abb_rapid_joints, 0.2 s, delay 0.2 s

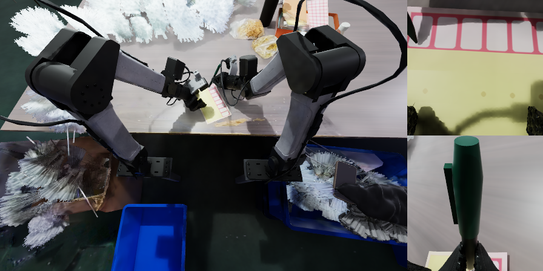R joints 17 116 46 40 -35 27, 414 -25 41, 52 74 -42, 41 -65 -64, 9. L joints -21 103 44 2 27 34, 324 39 15, 29 -61 -74, -90 -44 1, 84. Camera -78 -3 555, 37 4 -93, 3 -100 -3
T_ROB_R: MoveAbsJ [17.1,116.2,46.1,40.4,-34.8,27.5], vmax, fine, tool0;
T_ROB_R: g_MoveTo 8.7;
T_ROB_L: MoveAbsJ [-20.8,102.8,44.0,2.3,26.7,34.3], vmax, fine, tool0;
T_ROB_L: g_MoveTo 84.0;

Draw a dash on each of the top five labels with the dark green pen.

T_ROB_R: MoveAbsJ [17.0,115.6,46.4,40.9,-34.3,27.3], vmax, fine, tool0;
T_ROB_R: g_MoveTo 0.0;
T_ROB_L: MoveAbsJ [-21.0,104.5,41.9,1.8,26.3,33.9], vmax, fine, tool0;
T_ROB_L: g_MoveTo 83.9;
